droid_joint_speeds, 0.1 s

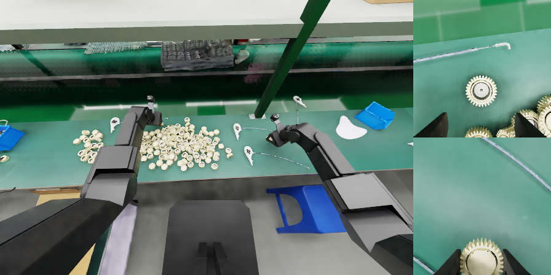R joints -11 30 12 -76 -28 26 57, 543 -299 68, 37 21 -91, 50 -87 0, 30. L joints 26 -13 -1 57 10 -11 -58, 656 297 63, 43 -3 -90, -8 -100 0, 49. Torso joints 20. Base. Camera 218 24 645, 50 0 -87, 0 -100 0

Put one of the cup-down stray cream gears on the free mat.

[-0.01, 0.00, 0.00, 0.00, 0.01, 0.00, 0.01, 0.80, 0.00, 0.00, 0.00, 0.00, 0.00, 0.00, 0.00, 0.50, 0.000, 0.000, 0.000, 0.00]
